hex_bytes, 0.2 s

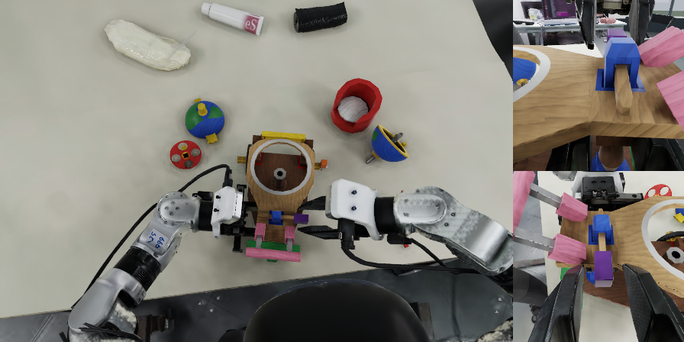R 75 543 141, -85 52 10, 11 -2 99, 28. L 42 578 145, 100 -1 -7, -7 1 -100, 22. Camera 686, 0 93 37, 100 0 0

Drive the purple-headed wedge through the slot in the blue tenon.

7F57F37F6800800800A1F800800800800800800FFF
